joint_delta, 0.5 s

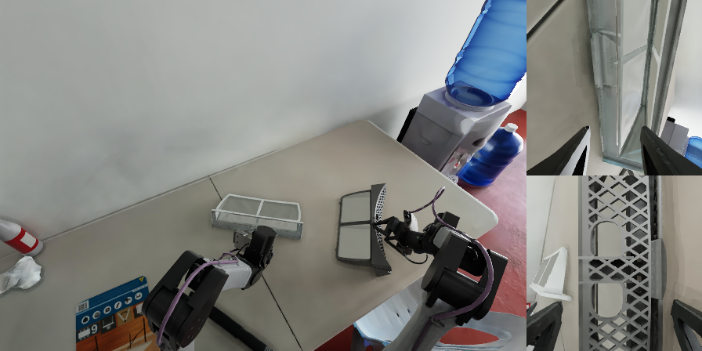R joints -37 122 78 -32 -53 -3, 417 -371 66, 59 56 -58, -16 -63 -76, 89. L joints -32 108 46 23 -16 -102, 410 27 61, 79 -16 -59, 58 -12 80, 41. Camera -42 17 874, 67 2 -74, 0 -100 -2

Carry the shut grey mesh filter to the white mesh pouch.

R509488474541505522501 L569448454639538564501
